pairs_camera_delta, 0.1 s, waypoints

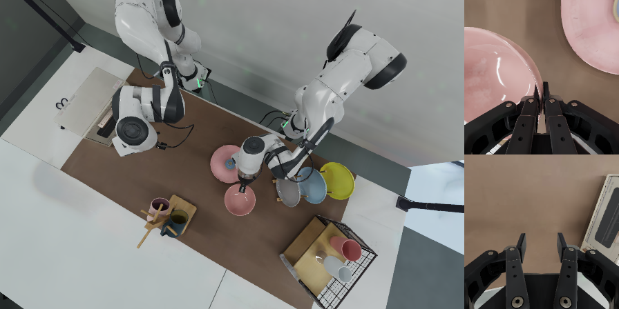R -358 -52 721, -33 3 94, -88 -36 -30, 46. L 56 159 818, -4 55 83, 28 -79 54, 6. Camera 967, 0 -22 -98

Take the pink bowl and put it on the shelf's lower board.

R: position x=-32 y=-19 z=+6 rotation rx=+2.5 ry=-7.0 rz=+3.2 grip=-5 | L: position x=+4 y=+30 z=+16 rotation rx=-1.9 ry=-1.8 rz=-6.1 grip=-6
